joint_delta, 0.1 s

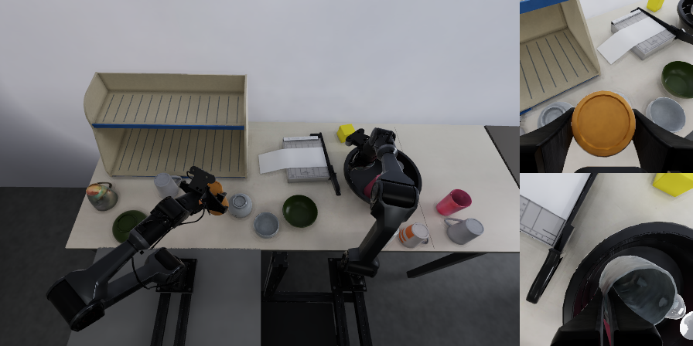R joints -11 106 -81 4 58 -50, 394 -387 146, 19 0 -98, 56 -82 11, 3. L joints -37 48 -37 12 38 -12, 215 160 248, 63 -35 -70, -53 -85 -5, 58. Camera -181 33 1017, 52 -2 -86, -1 -100 2

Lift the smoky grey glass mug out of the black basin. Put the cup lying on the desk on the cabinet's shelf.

R528448562513438530497 L539568401488550521459
